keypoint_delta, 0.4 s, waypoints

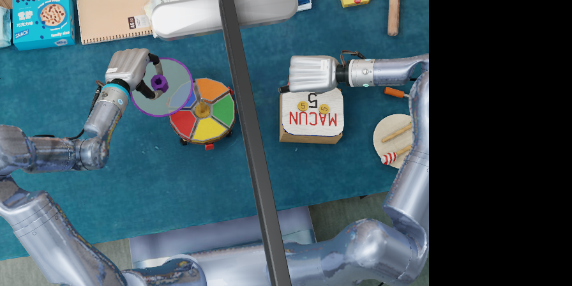R 208 1054 447, 0 100 -1, -100 0 0, 65, tips -12 90 133, -22 142 148, -29 85 92, -45 83 82, -60 78 70. L -126 1002 441, 60 80 -2, 4 0 100, 36, tips -2 92 118, 16 121 144, 19 66 66, 34 65 59, 50 71 53. Camera 1221, 0 96 29, 100 0 0

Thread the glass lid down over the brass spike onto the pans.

R501500499505499502494499501t500501499i500499500 L604474477481514478476515507t500500501i500500500
